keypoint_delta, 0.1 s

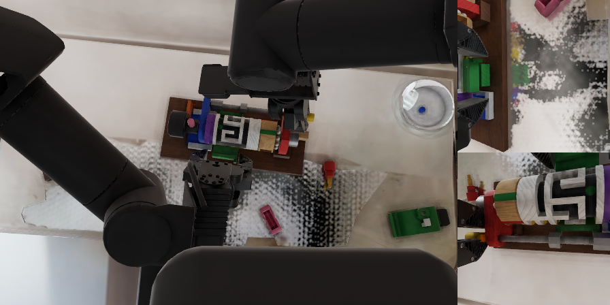R 129 784 234, 27 96 -1, 14 -2 99, 15. L -11 800 156, 6 89 46, -99 -1 14, 57. Camera 855, 0 98 21, 100 0 0

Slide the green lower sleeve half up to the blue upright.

R500500504500499507496501477 L500463512496509484505507483
